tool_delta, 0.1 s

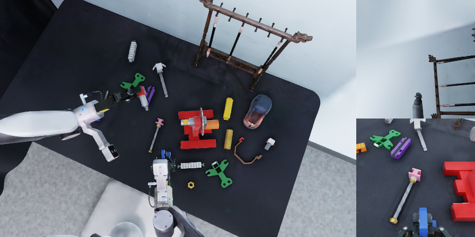R -54 954 98, -4 50 86, 100 0 5, 10. L -113 714 258, 90 -28 32, 20 94 27, 23. Camera 1029, 0 97 24, 100 0 0

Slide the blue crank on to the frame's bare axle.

R505500497500500500490 L500500500500500500477
